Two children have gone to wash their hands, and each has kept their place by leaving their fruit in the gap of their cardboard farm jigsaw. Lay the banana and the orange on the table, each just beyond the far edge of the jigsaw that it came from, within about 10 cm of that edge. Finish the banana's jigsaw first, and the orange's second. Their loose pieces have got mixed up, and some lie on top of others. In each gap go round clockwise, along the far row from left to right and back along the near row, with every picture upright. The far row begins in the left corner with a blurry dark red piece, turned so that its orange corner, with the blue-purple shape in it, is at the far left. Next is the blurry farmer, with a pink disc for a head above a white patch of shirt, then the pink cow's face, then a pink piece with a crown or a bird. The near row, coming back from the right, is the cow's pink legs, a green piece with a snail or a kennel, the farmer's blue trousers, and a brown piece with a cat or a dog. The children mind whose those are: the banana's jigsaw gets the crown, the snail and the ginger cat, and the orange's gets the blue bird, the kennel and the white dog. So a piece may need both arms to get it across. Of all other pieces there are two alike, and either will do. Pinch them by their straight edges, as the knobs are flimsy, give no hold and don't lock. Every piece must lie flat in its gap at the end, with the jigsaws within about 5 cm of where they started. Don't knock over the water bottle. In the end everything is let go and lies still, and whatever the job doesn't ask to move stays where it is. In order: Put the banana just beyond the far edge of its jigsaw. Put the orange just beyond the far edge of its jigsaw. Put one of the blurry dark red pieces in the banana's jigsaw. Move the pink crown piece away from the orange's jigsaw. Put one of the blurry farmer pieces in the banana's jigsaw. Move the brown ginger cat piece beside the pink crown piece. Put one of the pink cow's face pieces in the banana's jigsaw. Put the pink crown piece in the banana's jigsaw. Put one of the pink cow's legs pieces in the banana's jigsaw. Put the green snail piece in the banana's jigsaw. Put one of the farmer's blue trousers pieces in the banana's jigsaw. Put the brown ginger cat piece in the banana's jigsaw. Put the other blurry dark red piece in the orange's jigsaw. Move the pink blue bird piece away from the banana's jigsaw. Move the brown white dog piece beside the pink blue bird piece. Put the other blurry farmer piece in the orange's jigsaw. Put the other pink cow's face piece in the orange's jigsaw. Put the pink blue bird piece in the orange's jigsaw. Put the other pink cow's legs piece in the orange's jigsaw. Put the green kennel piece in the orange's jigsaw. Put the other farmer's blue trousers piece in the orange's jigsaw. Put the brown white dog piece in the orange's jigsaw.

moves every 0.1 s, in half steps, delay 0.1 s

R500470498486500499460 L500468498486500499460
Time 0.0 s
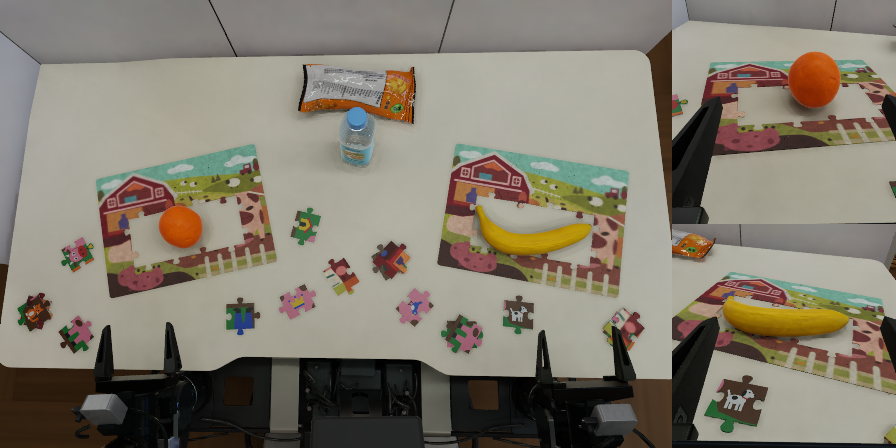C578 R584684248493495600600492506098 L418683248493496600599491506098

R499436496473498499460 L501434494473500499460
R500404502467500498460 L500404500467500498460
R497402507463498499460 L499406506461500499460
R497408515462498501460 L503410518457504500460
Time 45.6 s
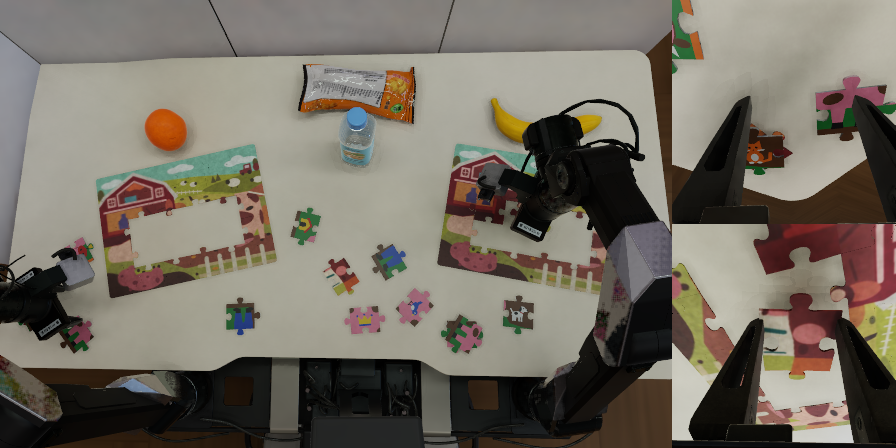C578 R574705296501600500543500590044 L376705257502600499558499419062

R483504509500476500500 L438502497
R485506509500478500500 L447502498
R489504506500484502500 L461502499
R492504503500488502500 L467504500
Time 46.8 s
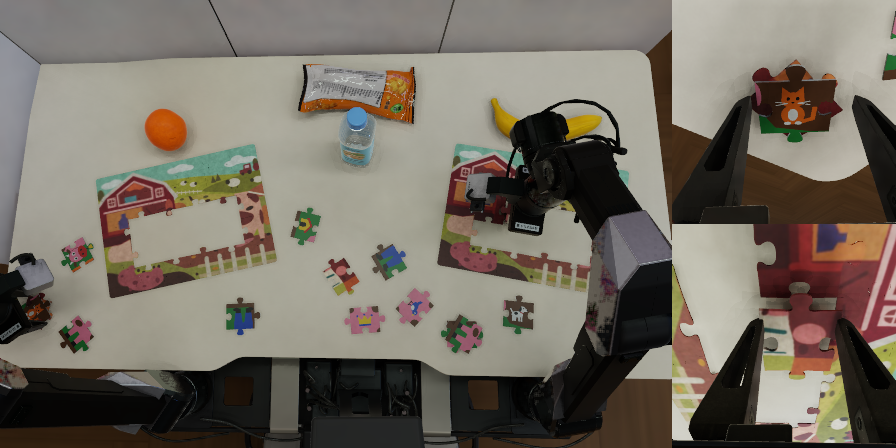C578 R571709298501600500518500598044 L360708255503600499559498419062

R496504499 L496506503
R494500499
R494500499 L496496503
R496498499 L497496505
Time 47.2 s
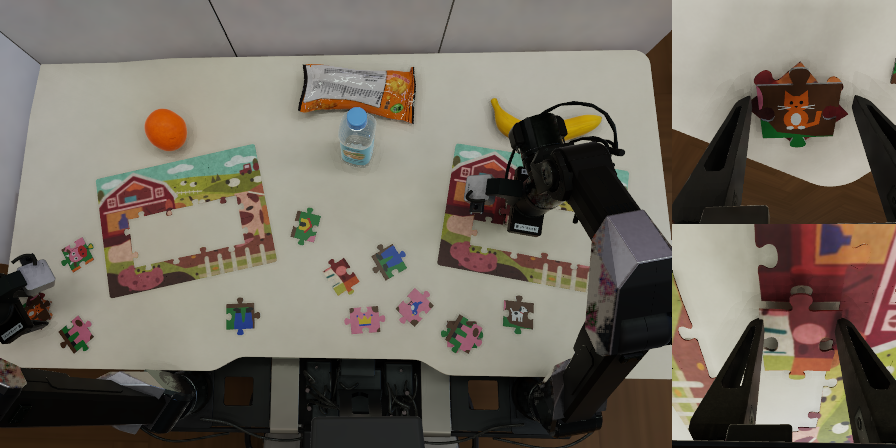C578 R571710298501600500518500598044 L360710255502600499559498419062

R496498499 L497496505
L496496503
L498496502
hold
hold
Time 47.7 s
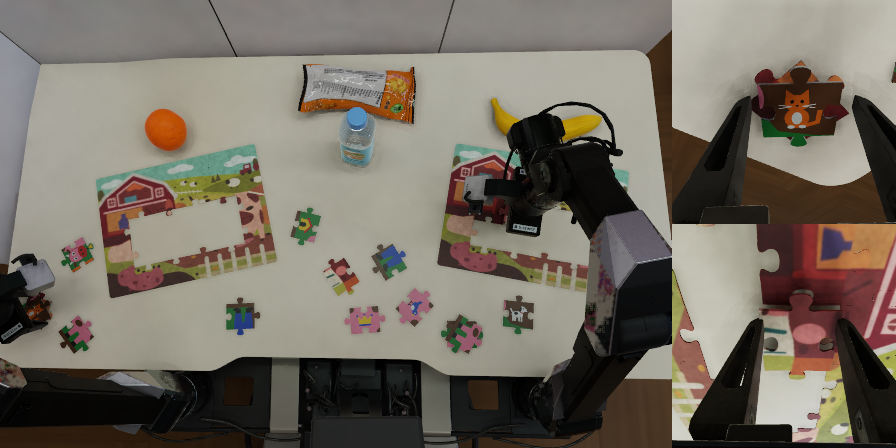C578 R571710298501600500518500598044 L359709255502600499559498419062

hold
R504502501500500500507 L502504502
R506506501 L505508503
R506508501 L505512503
R504508501 L504514499
R504504501 L502510498
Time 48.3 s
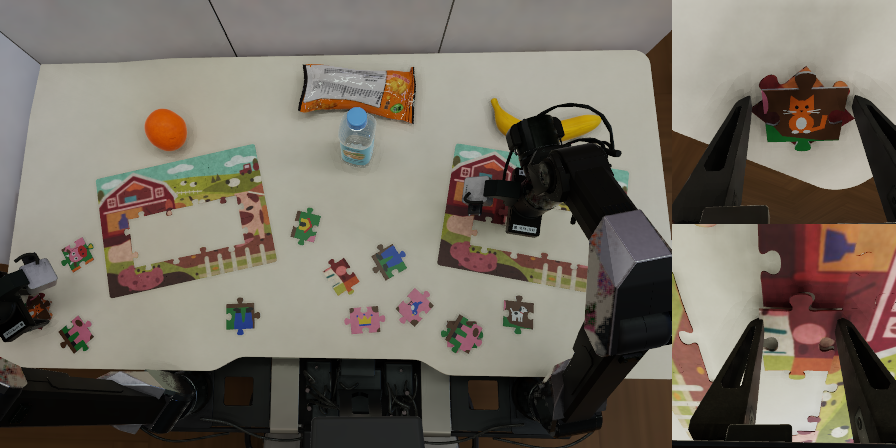C578 R571711298501600500517500599044 L359711256501600500559499419062

R504502501 L502504500
R504500501
R504500501
R504500501
R504500501
hold
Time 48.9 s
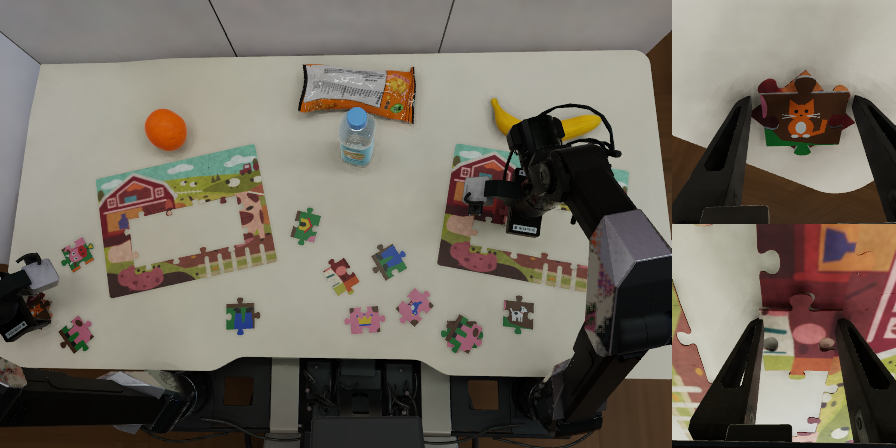C578 R571711298501600500517500599044 L359711256501600500559499419062

hold
hold
hold
R500500500500500500514 L500502500
R500500500500500500510 L500504500
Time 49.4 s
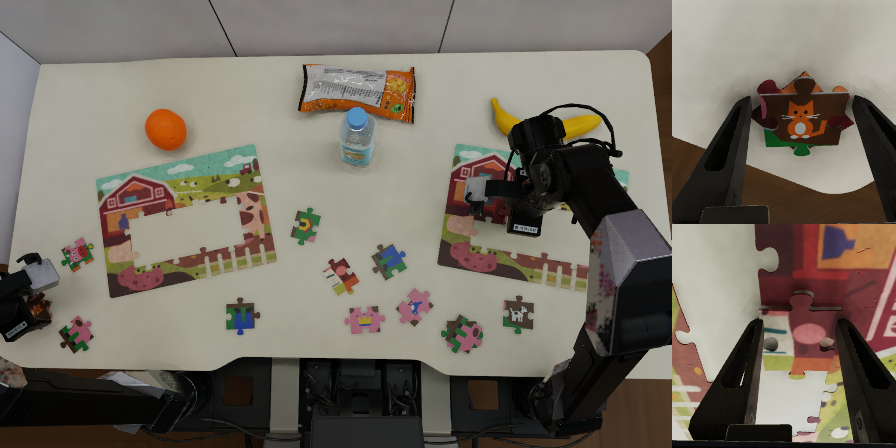C578 R571711298501600500517500599046 L360711256501600500559499419062

R500500500500500500505
hold
hold
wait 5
R512478488500504500500 L500500500500500502481
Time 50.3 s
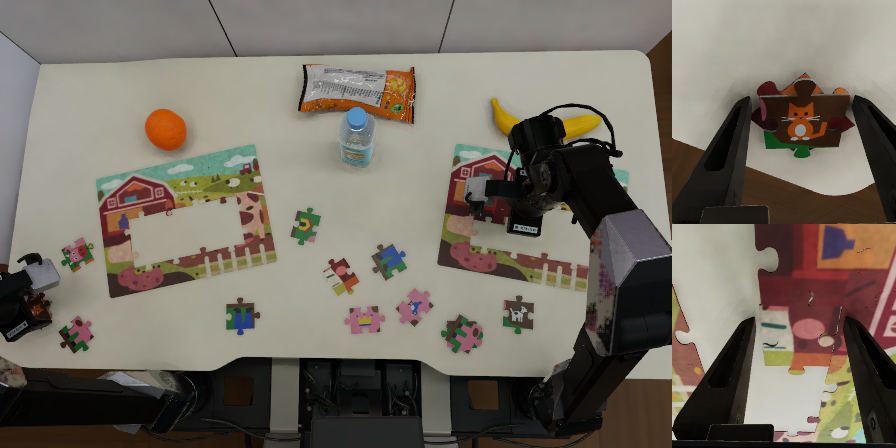C578 R571711298501600500517500598054 L360712256501600500559499419062

R524456473500508500500 L500500500500500502481
R539456458500514500500 L500500500500500500489
R547470449502516500500 L502500500500500500495
R534488461500510500500 L500500500500500500495
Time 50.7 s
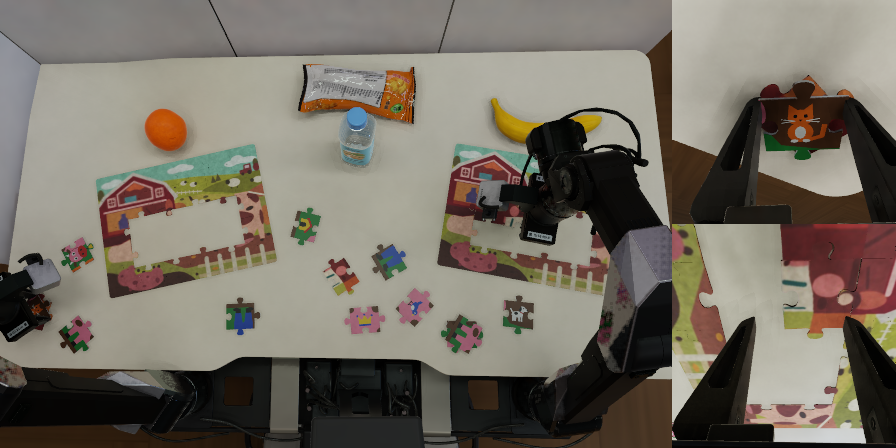C578 R575706294500600500521500598054 L359712256501600500559499419049

R530494464500510500500 L500498500500500500495
R534498461500512500500 L500500500500500500505
R542500452498516500500
R542496452500516500500
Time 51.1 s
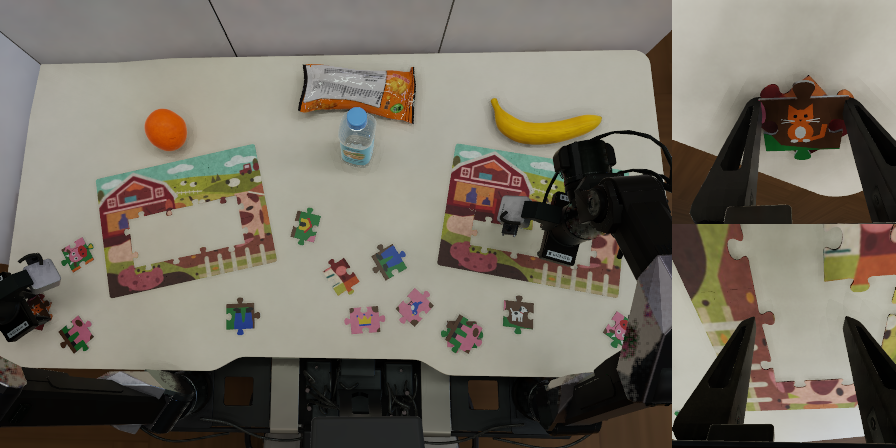C578 R582705286501600499529501596054 L360712256501600500559499419049

R542498452500514500500
R542498452502514500500
R542498452502516500500
R542498452500516500500
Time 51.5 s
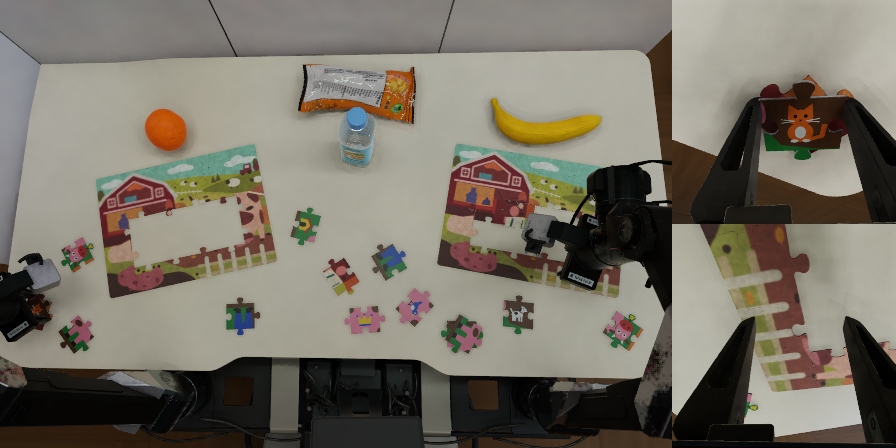C578 R590704277501600499538501592054 L360712256501600500559499419049

R542498452500516500500
R542500452500516500500
R542498452500516500500
R542498452500516500500
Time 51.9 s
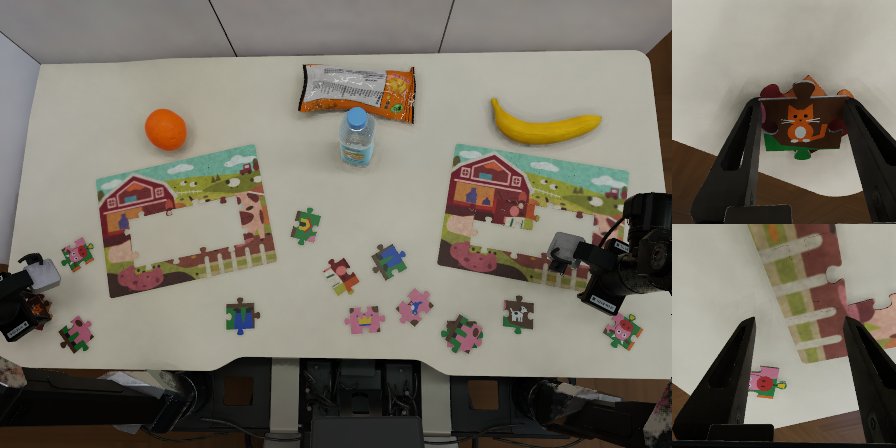C578 R598704268500600499547501588054 L360712256501600500559499419049

R542498452502516500500
R542500452502516500500
R542500452500516500500
R542502452500514500500
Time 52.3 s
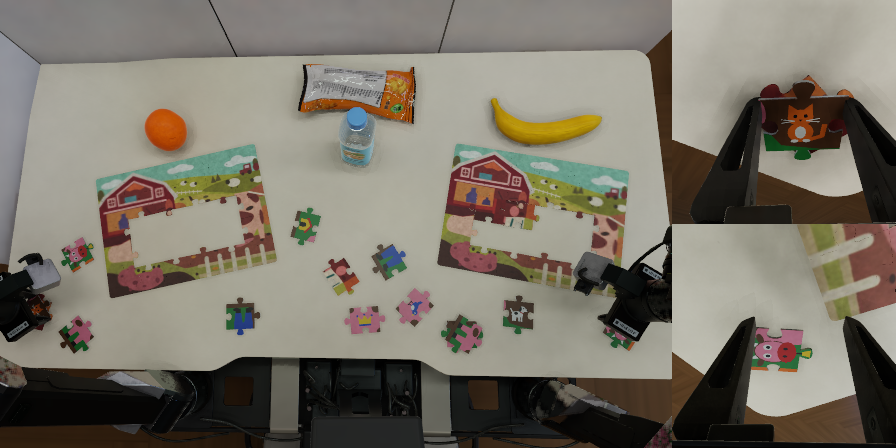C578 R607704257500600499556500583054 L360712256501600500559499419049

R539504456500508500500
R534504461
R523504471
R518506478
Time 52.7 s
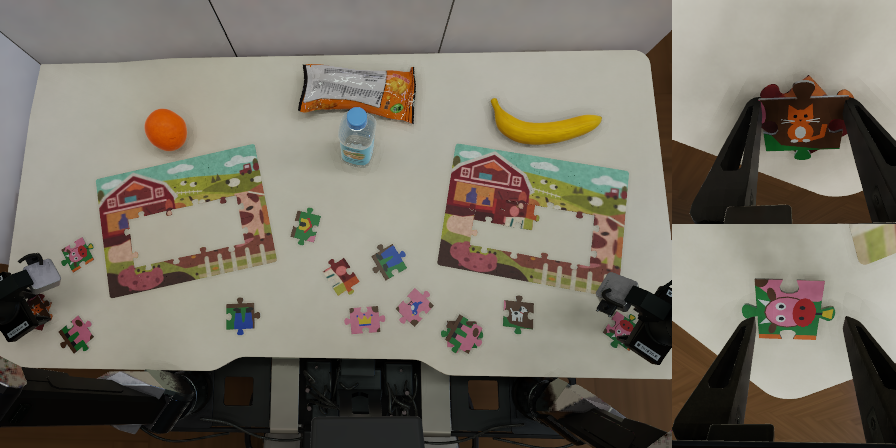C578 R614705250500600499558501581054 L360712256501600500559499419049

R517508481
R515506483
R508504488
R505506493
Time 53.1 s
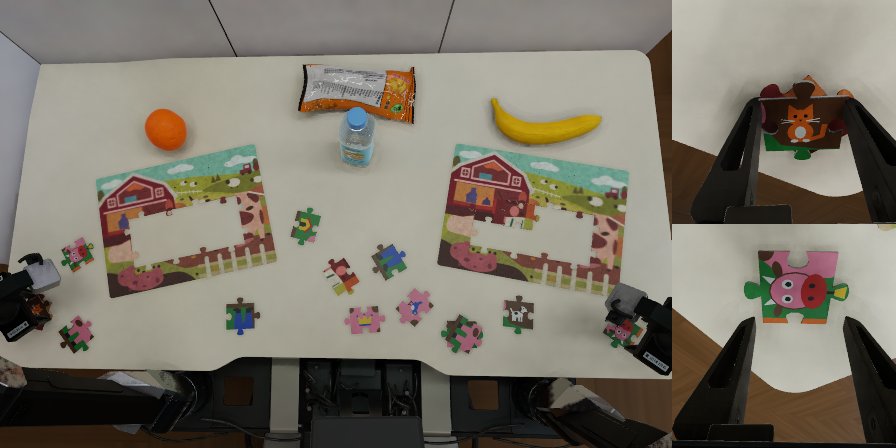C578 R617706246500600499559501581054 L360712256501600500559499419049

R505510495
R505512495
R501514496
R500514498
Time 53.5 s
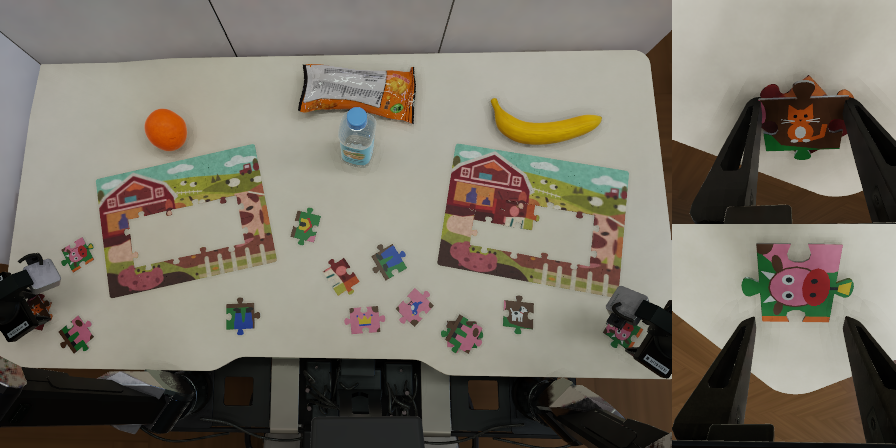C578 R618708245501600500559500581054 L360712256501600500559499419049

R500508498
hold
hold
hold
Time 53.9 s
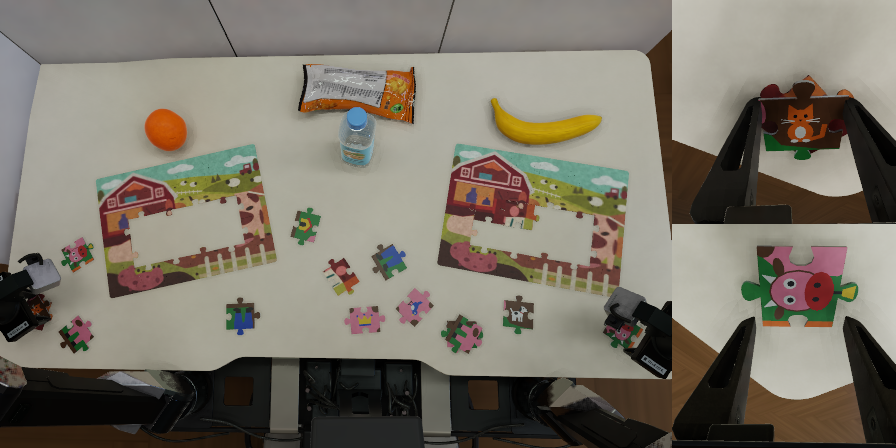C578 R618709245501600500559500580054 L360712256501600500559499419049

R498508500
R496512501500502500500
R496510501
R498510500
R498514502
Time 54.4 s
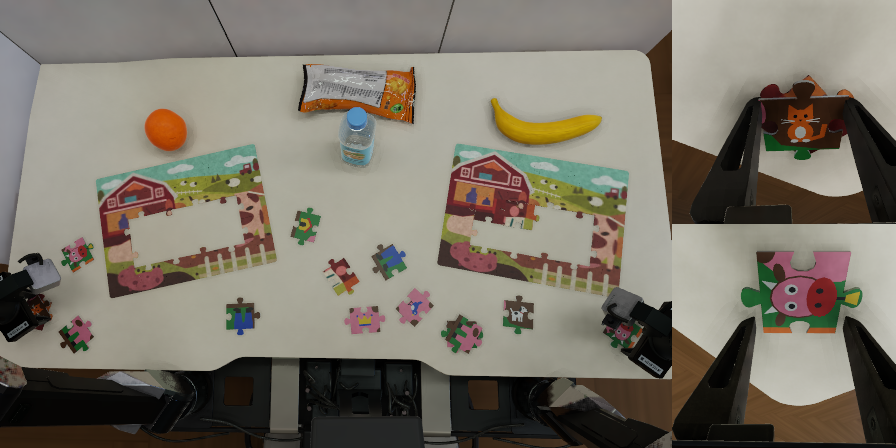C578 R618711245501600500560500580054 L360712256501600500559499419049

R498510500500500502484
R498504500500500502484
R498504500498500500491
R498504500498500500495
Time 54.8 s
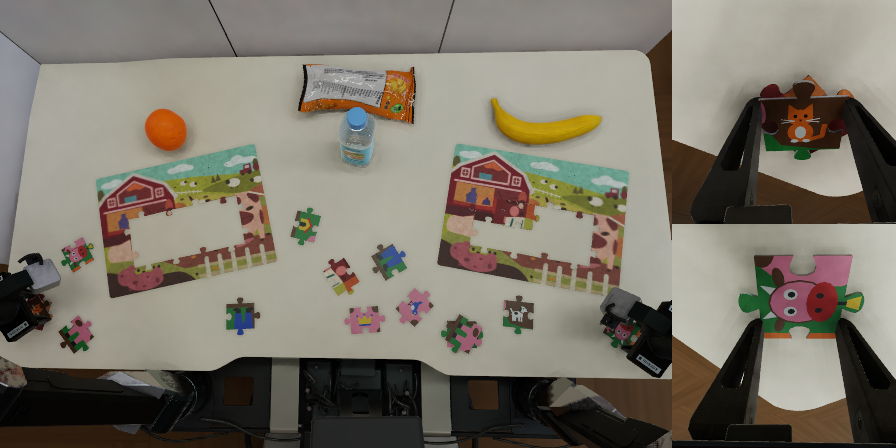C578 R618712245501600500560499580044 L359712256501600500559499419049

R498504500500500502495
R498504500500500502495
R498504500500500500505
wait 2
R498504500
hold
R498504500 L500488500
R498504500 L500478500
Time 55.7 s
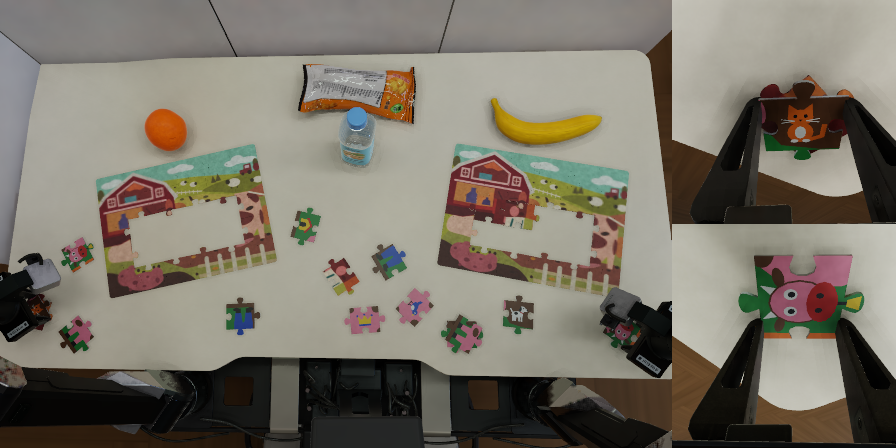C578 R618712245501600500560499580044 L360712256501600500559499419049

R498504500 L527468501
R498504500 L552462505500498502500
R498504500 L544470506
R498504500 L548480505
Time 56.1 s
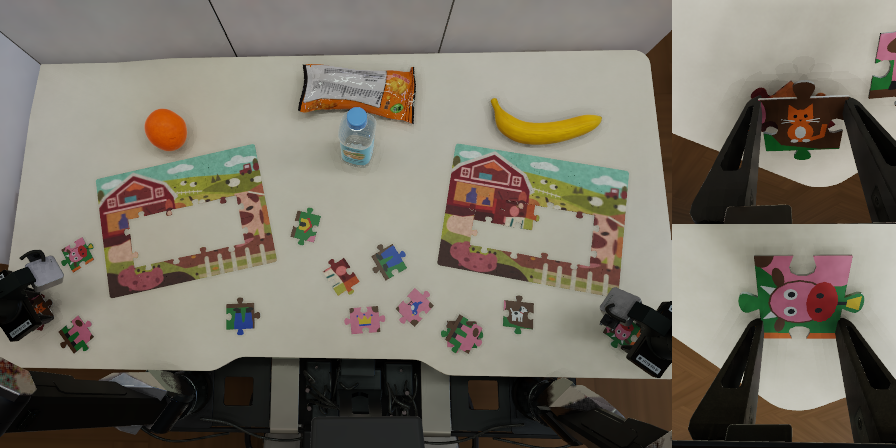C578 R618712245501600500560499580044 L365707256501600500560499420049

R498504500 L560490503500498500500
R498504500 L570492505500498500500
R498504500 L569492508
R498504500 L566496506502500502500
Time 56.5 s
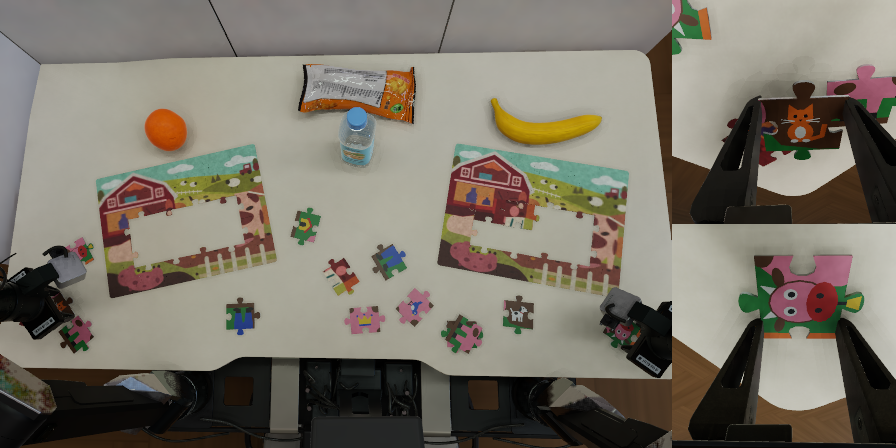C578 R618712245501600500560499580044 L375705257501600499562498421049

R498504500 L564496506
R498504500 L564496506502500500500
R498504500 L565496508502498500500
R498504500 L567498508
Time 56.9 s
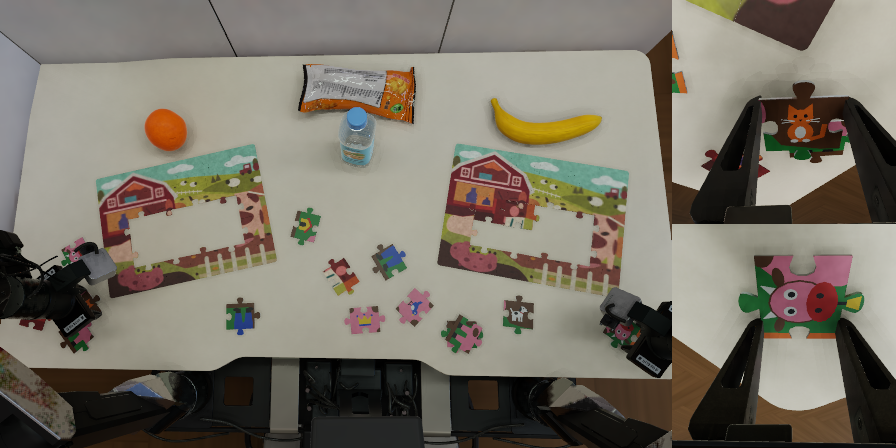C578 R618712245501600500560499580044 L388705258501600498564498423049

R498504500 L566498506
R498504500 L564498506502500502500
R498504500 L564498506
R498504500 L565498508502502500500
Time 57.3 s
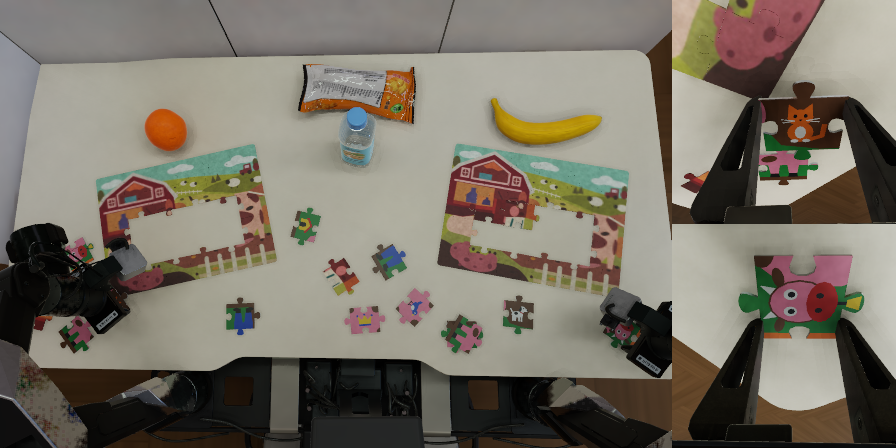C578 R618712245501600500560499580044 L401704259501600499566499425049

R498504500 L566500506
R498504500 L566500504500502500500
R498504500 L565500502500500500500
R498504500 L567498502
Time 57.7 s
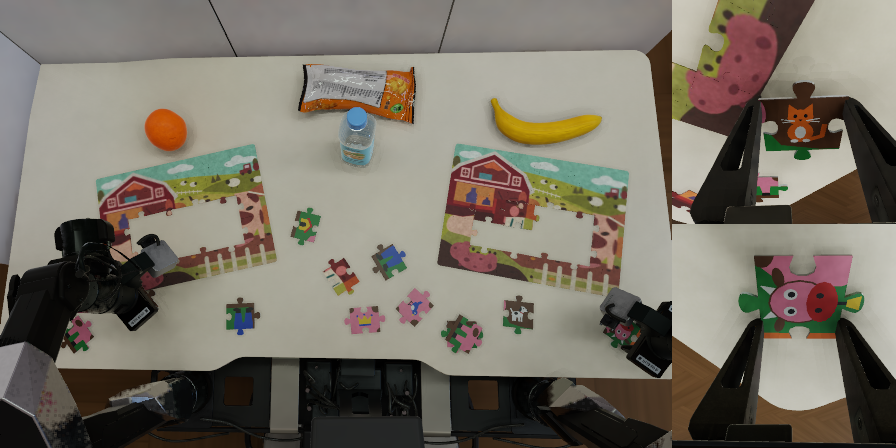C578 R618712245501600500560499580044 L413704260500600499568499427049

R498504500 L567500498500502500500
R498490500 L566500496
R498478500 L566500494500502498500
R498480502500548502500 L566500494
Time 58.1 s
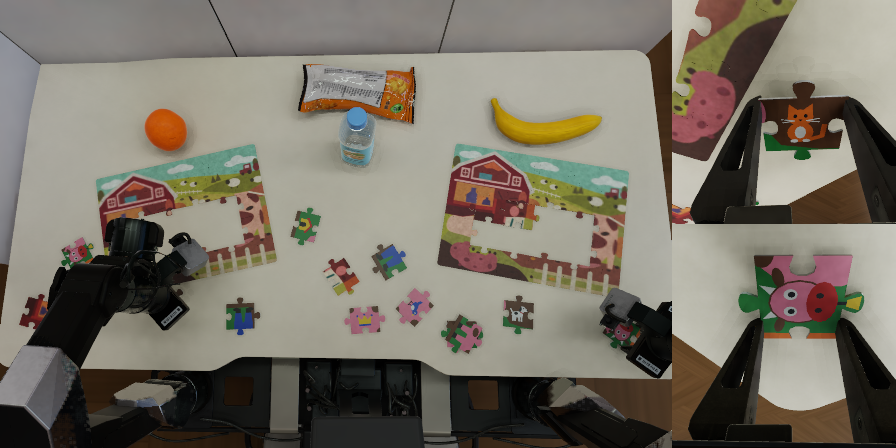C578 R617711245501600499560500580044 L425704260500600499570499428049

R501490506500596500500 L566500492502502500500
R500496502500610500500 L565500490500500500500
R500498502500608500500 L565500490
R500498502500608498500 L565500490
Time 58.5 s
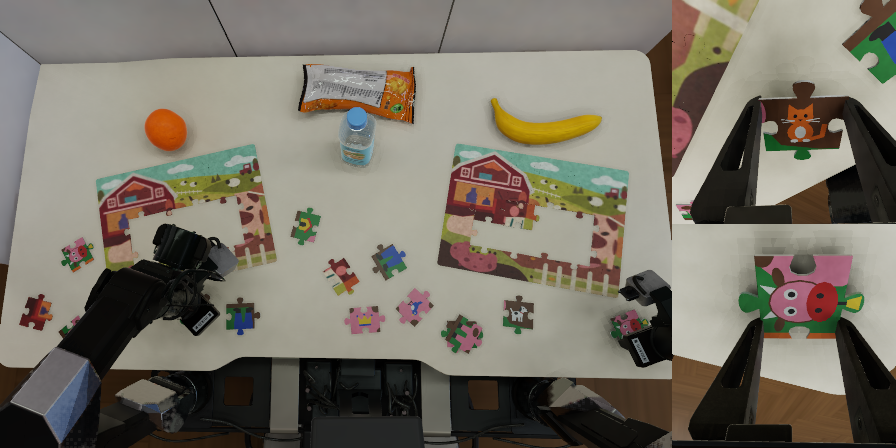C578 R618710245500600499597500526044 L437704258500600499571500430049

R498498502500610498500 L567502488500502500500
R486496523502578500500 L567502486
R471494542502544500500 L565502486500502500500
R463492556500532500500 L565500488498500498500
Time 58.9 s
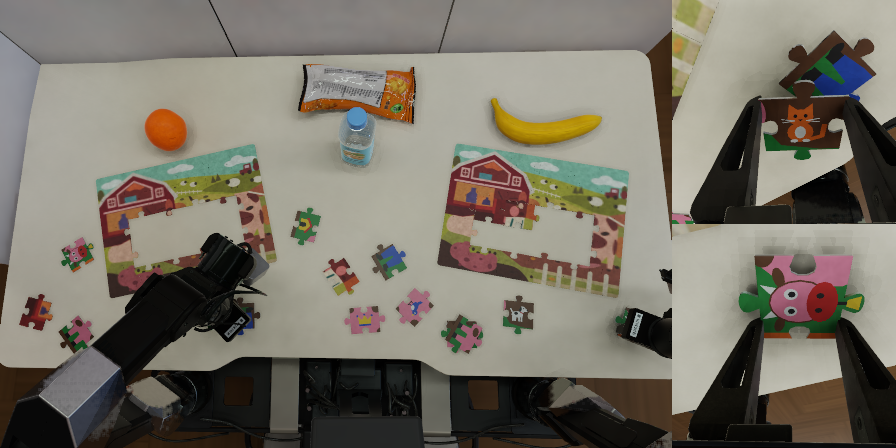C578 R616709247500600499591499459044 L449704256500600500573500431049

R460492560500530500500 L567500488
R458494561500530500500 L565502488
R458494561500530500500 L565504486
R458494559500530502500 L565504486
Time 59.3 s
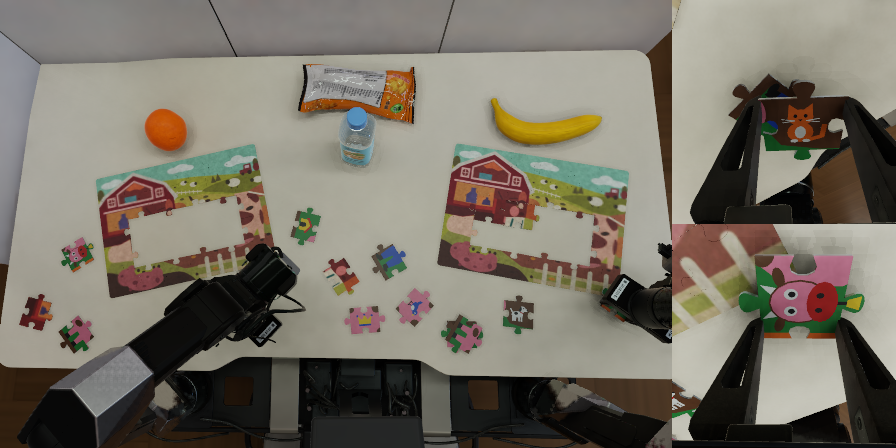C578 R610708256501600499579499439044 L460704254501600500573499432049

R458492559502530502500 L564504484
R458492559500532500500 L564504484
R456492559500532500500 L564502484
R456494561500530500500 L565506486
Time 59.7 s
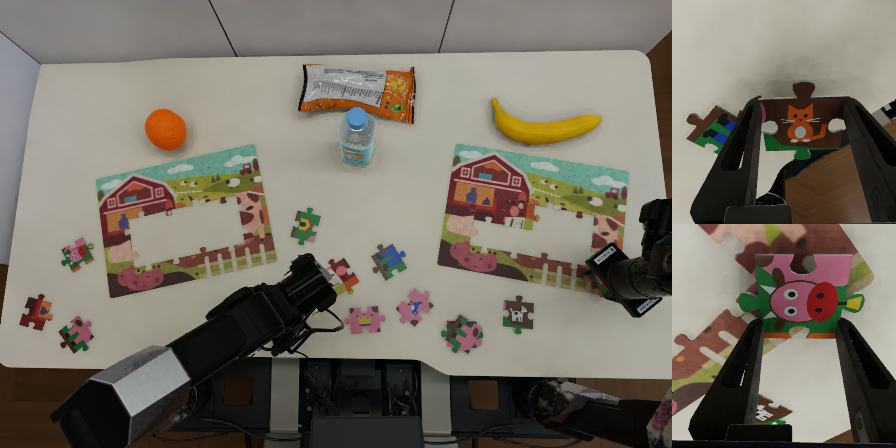C578 R602707268500600499557499418044 L474704252501600500573499432049

R458494559500532500500 L563508486
R458494559500532500500 L561512487
R456494559500532500500 L560516485
R456494559500532502500 L548524487
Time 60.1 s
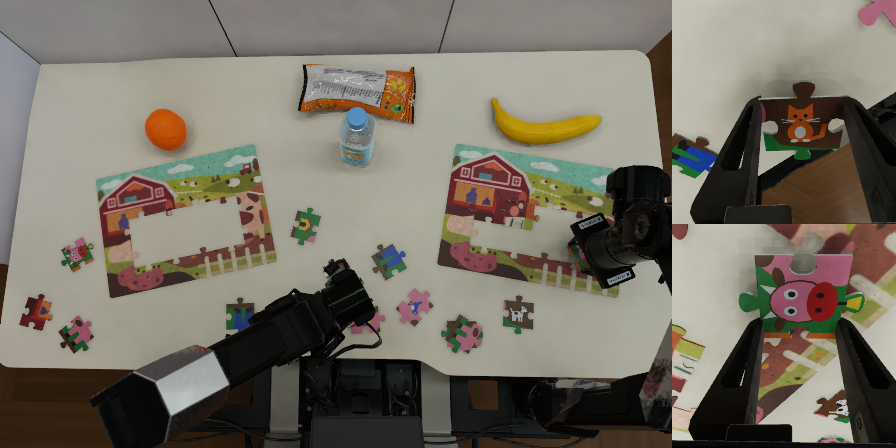C578 R595706279500600499534499406044 L486705250501600500573499432049

R458494557502532502500 L537528489
R461498552500532500500 L520528496
R466500545500528500500 L512524498
R474500533500518500500 L504516499
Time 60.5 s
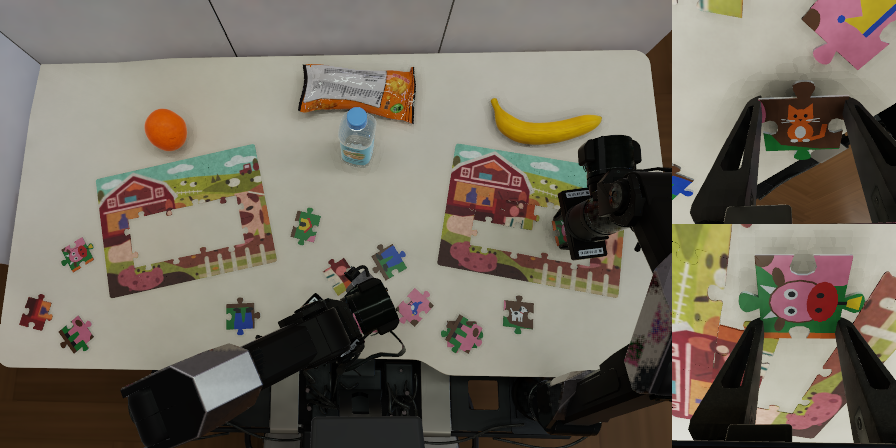C578 R589705288500600500512500401044 L492709248500600500572499431049

R478502524500520500500 L502514498500500502507
R480504522500524500500 L500512500
R481504520500520500500 L500512498
R486502513500510500500 L500510500
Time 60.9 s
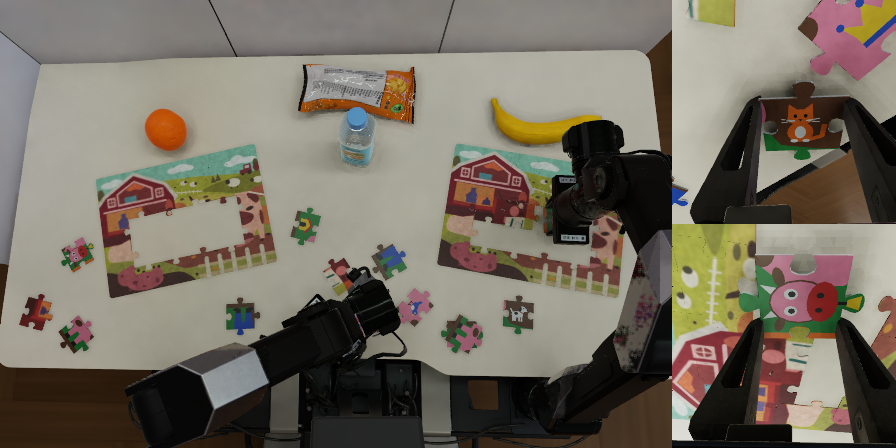C578 R585706295500600500493500400044 L492711248500600500572499431050

R491506506500510502500 L500506500
R492510503500514502500
R494512503500516500500
R494514501500508500500 L500502500500500500514
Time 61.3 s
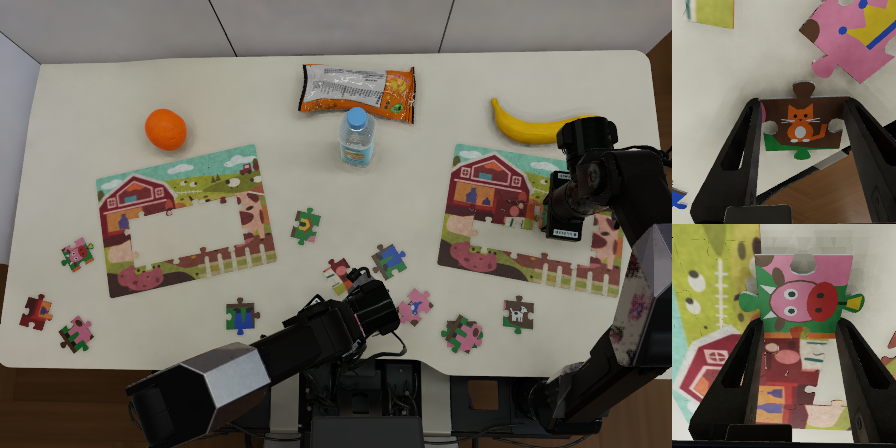C578 R584707296500600500485500401044 L492712248500600500572500431050

R494514501 L500502500500500500509
R494510499 L500502500500500500505
R496504499
R496502499
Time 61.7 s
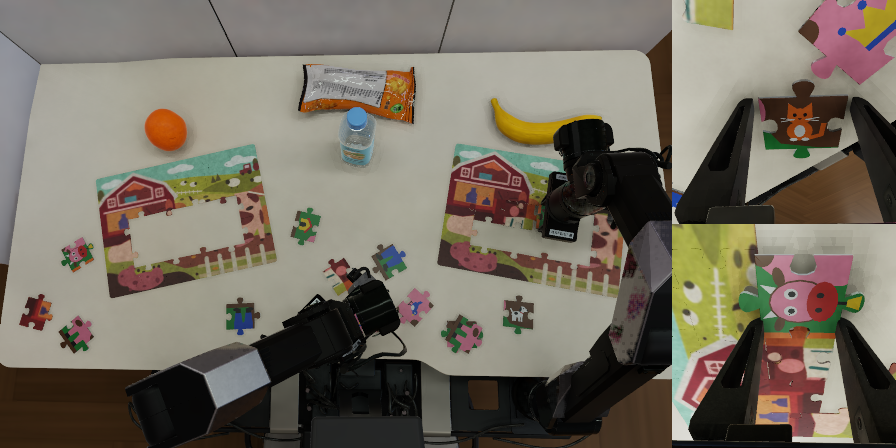C578 R584710296500600500481500402044 L492712248500600500572499431059

R494500499
R496500499
R496500501
R496500501
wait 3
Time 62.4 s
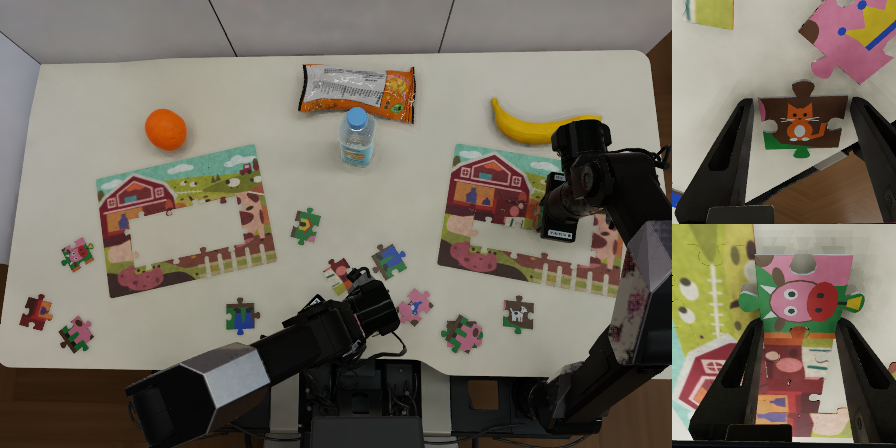C578 R583710296500600500482500402044 L492712248501600500572499431059

hold
R500502500500500500507
R502506500
R502508500
R502508498
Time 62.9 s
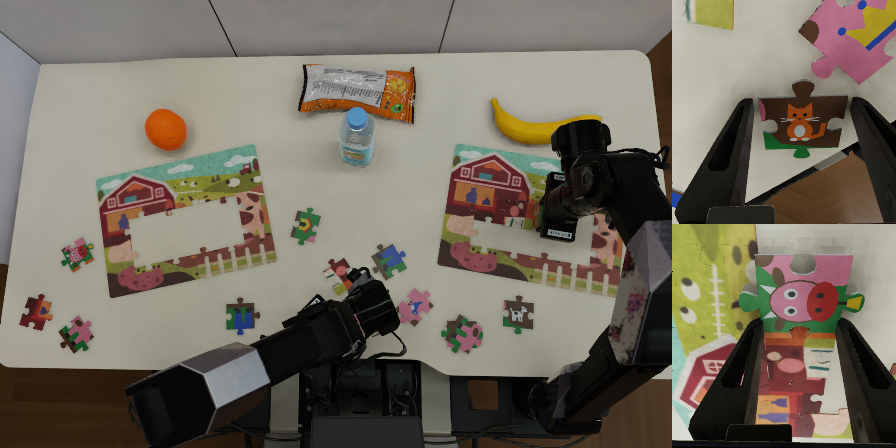C578 R583710296500600501482501402044 L492712248501600500572499431059

R502506498
hold
hold
hold
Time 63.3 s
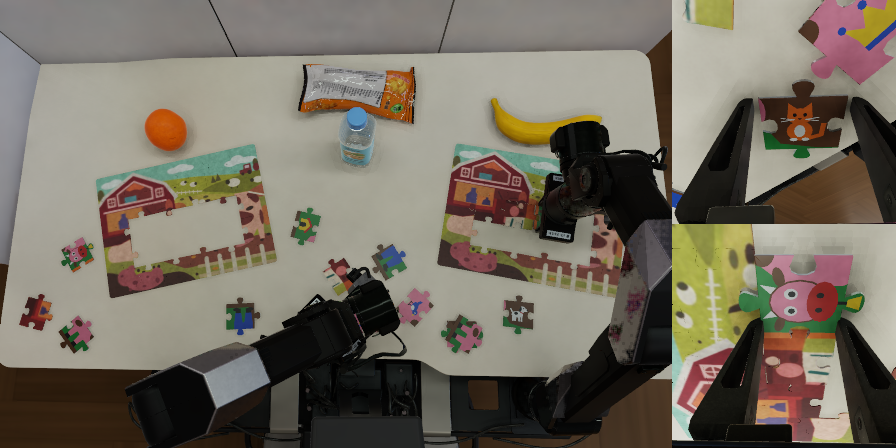C578 R583711296500600500482500402044 L492712248501600500572499431059

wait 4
R500500500500500500514
R500500500500500500510
R500500500500500500505
hold
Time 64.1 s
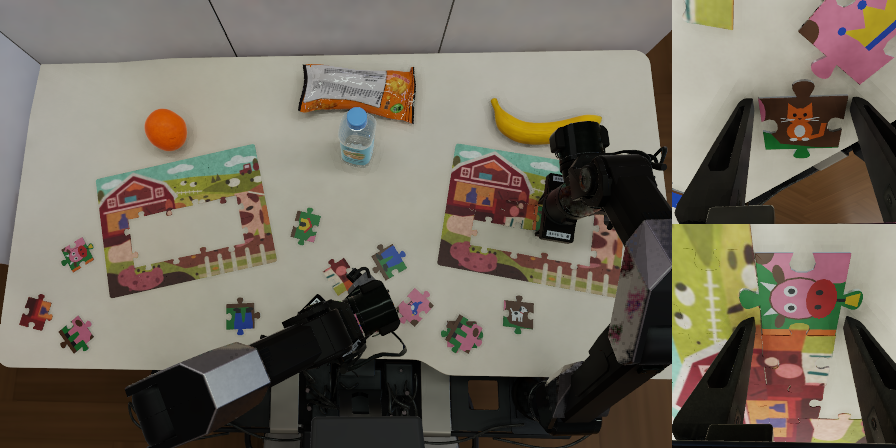C578 R583711296500600500482500402054 L492712248501600500572499431059

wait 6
R500488500 L500492500
R500478500 L500482500
R477466488502498500500 L485466505
R455460476502496500500 L474454511
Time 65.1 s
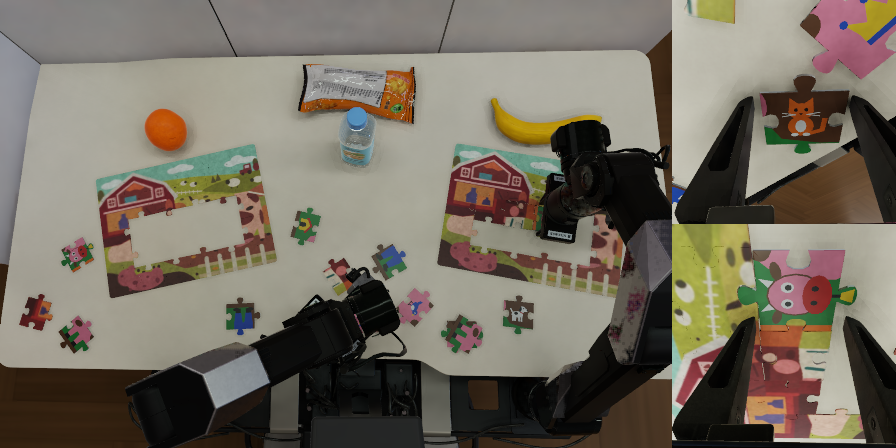C578 R583710295500600499482499402054 L491711248499600499572500431059

R460468479502494500500 L476462513
R457480477502492500500 L466460516
R450488473500494500500 L449458520
R459494475498494500500 L461466517
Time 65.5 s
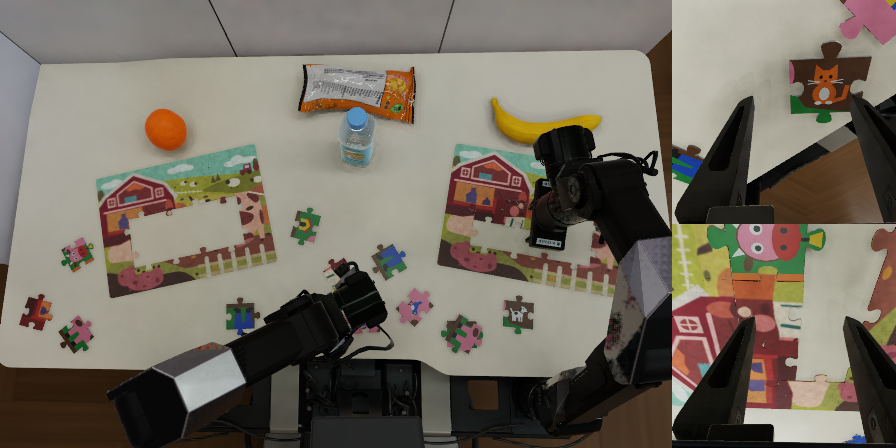C578 R575705291500600500484500401054 L486705250499600499572500430059

R461494475500494500500 L457472518
R454496470500494500500 L445476520
R441496464500490500500 L431478523
R441498464502490502500 L435480522
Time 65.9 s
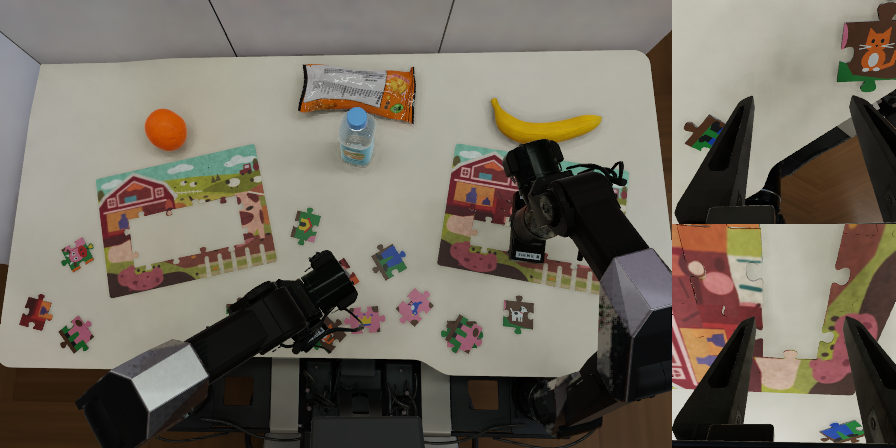C578 R567704286500600499488499401054 L477701253500600499572500430059

R442498464500490502500 L440486519
R442498464500490500500 L445490520
R443498466500492500500 L447492520
R444498463500490500500 L447492520
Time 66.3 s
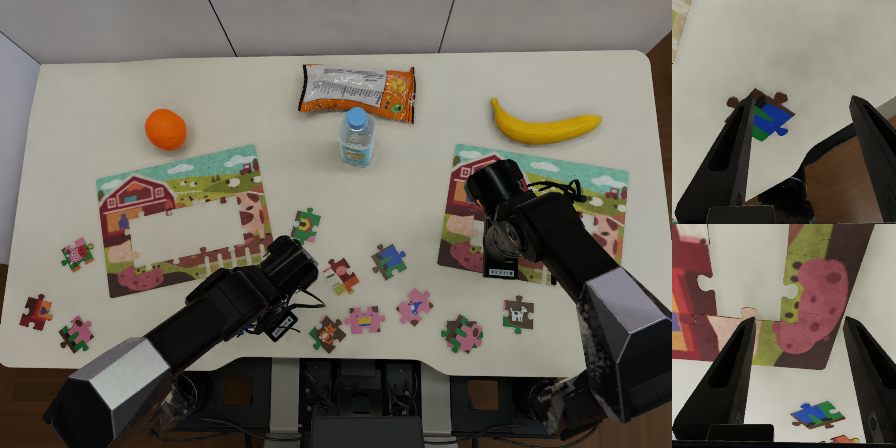C578 R556704280500600500492500400054 L466700257500600498572499430059

R444498463500490500500 L449492520
R442498464500490500500 L449492520
R442498464500490500500 L447494520
R443498466500492500500 L447494522
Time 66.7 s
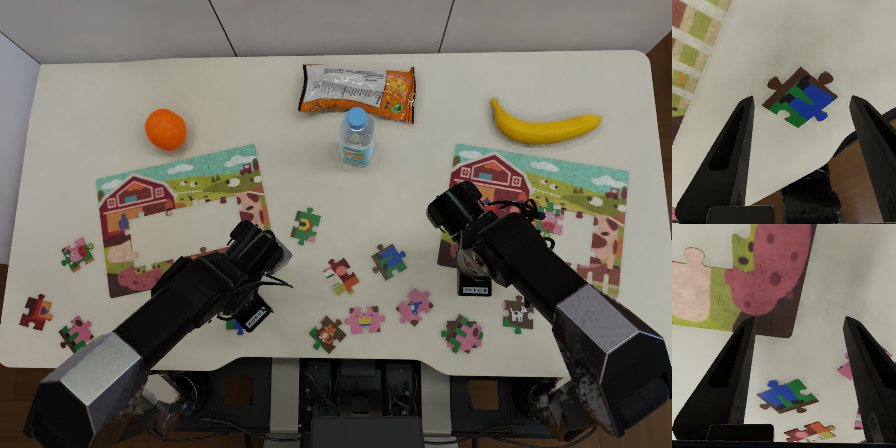C578 R546704273500600500497500400054 L456699260500600498571499430059

R443496466500492502500 L447494520
R443498466500490500500 L447494520
R442498464500490500500 L447494520
R441500466500490500500 L447494520
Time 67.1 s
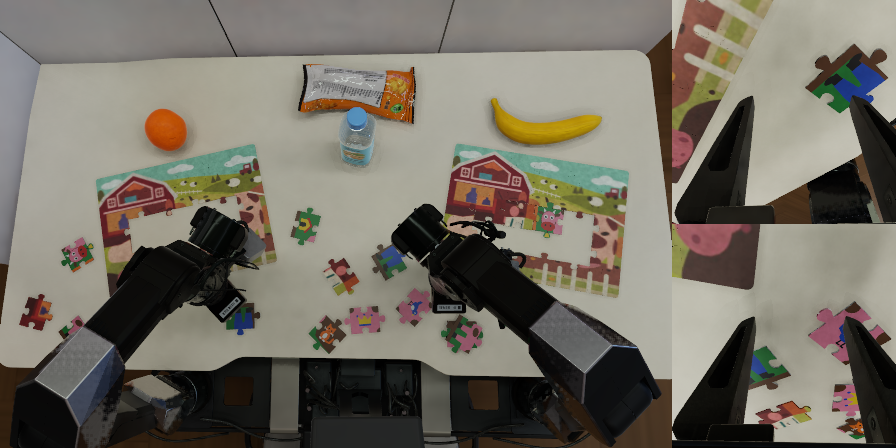C578 R535704267500600500502500400054 L446699264500600498571499430059

R443498466500490500500 L447496520
R443498466500492500500 L447496520
R442500464 L447496520
R441500464 L448494518
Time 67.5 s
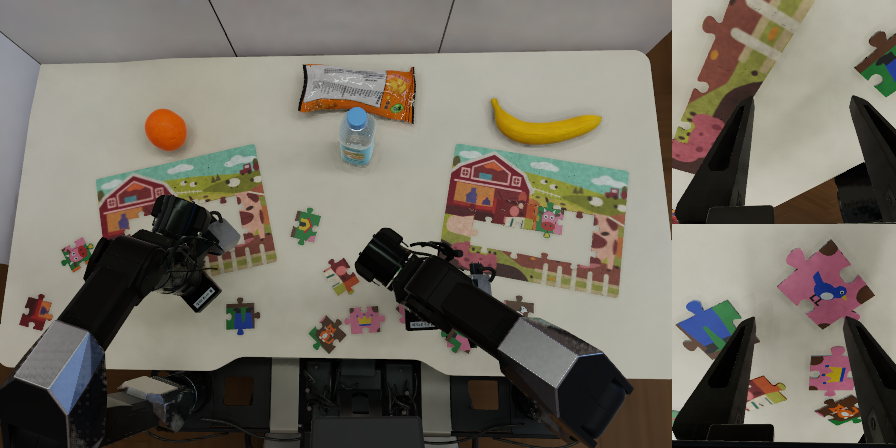C578 R526704262500600500506500400054 L438699267501600498571498430059

R445502465 L454494517
R452504470 L462496515
R465504478 L472496511
R472506483 L477496508
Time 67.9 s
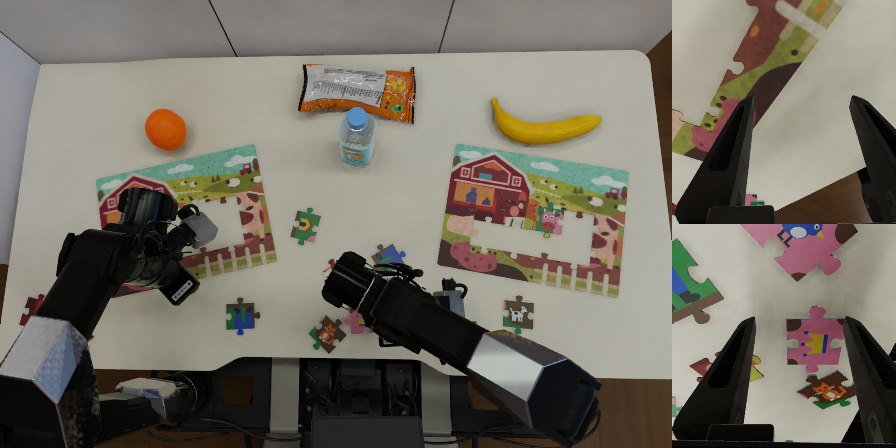C578 R515705255500600500507500400054 L429699269501600499572498431059

R477506484 L479496508
R479506486 L481496510
R484504491 L487496506
R489506494 L489496506
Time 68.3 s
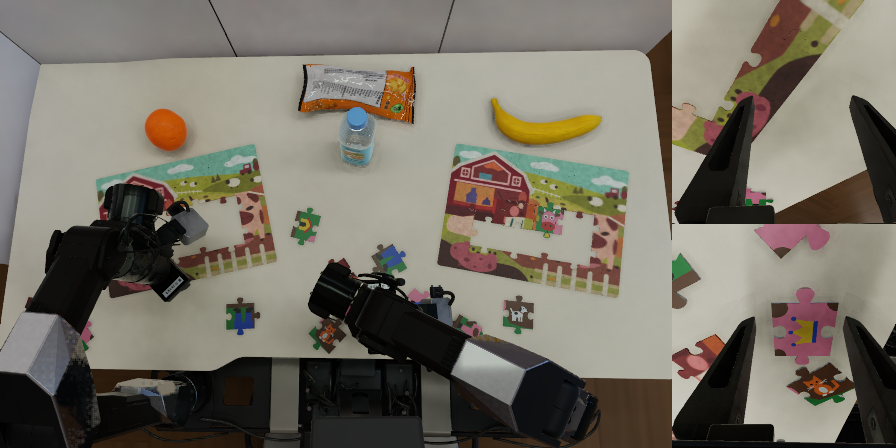C578 R511706253500600500507500400054 L425699271501600499572498431059

R491510494 L487496506
R491512494 L485496507
R497514494 L485496505
R499516496 L483496507
